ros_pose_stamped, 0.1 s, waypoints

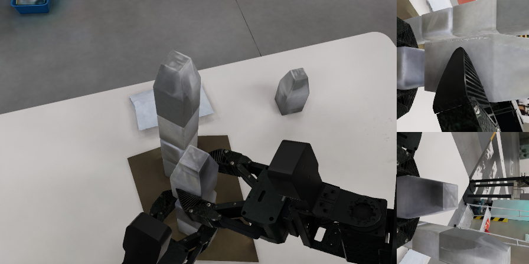R 448 -3 228, 64 64 -42, 71 -71 0, 49. L 445 -18 125, 65 -63 -42, -70 -71 0, 48. Camera 232 42 745, 48 -14 -87, -27 -96 0
right_pose: {position: {x: 0.4477, y: -0.0033, z: 0.2283}, orientation: {x: -0.778, y: -0.322, z: -0.499, w: 0.205}}
right_gripper: {position: 0.0488}
left_pose: {position: {x: 0.4453, y: -0.0184, z: 0.1254}, orientation: {x: 0.780, y: -0.322, z: 0.497, w: 0.202}}
left_gripper: {position: 0.0484}

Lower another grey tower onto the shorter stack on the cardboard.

right_pose: {position: {x: 0.4462, y: -0.0033, z: 0.2185}, orientation: {x: -0.780, y: -0.319, z: -0.498, w: 0.204}}
right_gripper: {position: 0.0377}
left_pose: {position: {x: 0.4454, y: -0.0184, z: 0.1254}, orientation: {x: 0.781, y: -0.319, z: 0.498, w: 0.199}}
left_gripper: {position: 0.0376}
